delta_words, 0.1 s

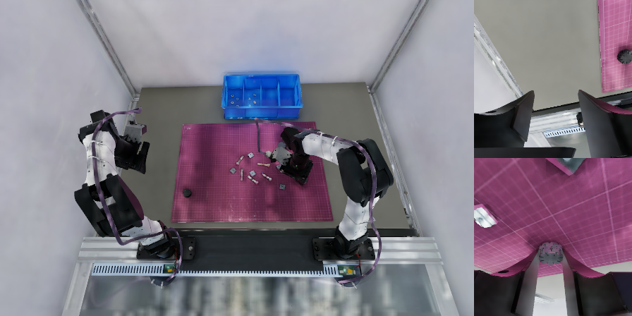R 214 941 417, -1 100 -2, 48 2 88, 30. L -401 812 417, 8 97 23, 96 -2 -27, 62. Camera 957, -4 88 48, 100 4 0

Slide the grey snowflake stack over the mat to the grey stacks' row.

R right 8 up 3 away 24 tipaway 2 ccw 3 close 6 L right 0 open 1
